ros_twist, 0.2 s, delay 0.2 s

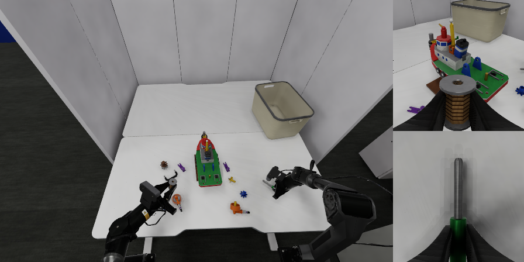R 308 -333 23, 16 13 -98, 70 -71 2, 15. L 245 177 258, 75 -61 -25, -64 -77 -2, 22. Camera -45 70 929, 65 0 -76, -3 -100 -3

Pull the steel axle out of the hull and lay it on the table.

right_twist: {linear: {x: 0.001, y: -0.002, z: 0.001}, angular: {x: 0.01, y: 0.01, z: 0.01}}
right_gripper: {position: 0.000}
left_twist: {linear: {x: 0.000, y: 0.000, z: 0.000}, angular: {x: 0.00, y: 0.00, z: 0.00}}
left_gripper: {position: 0.000}
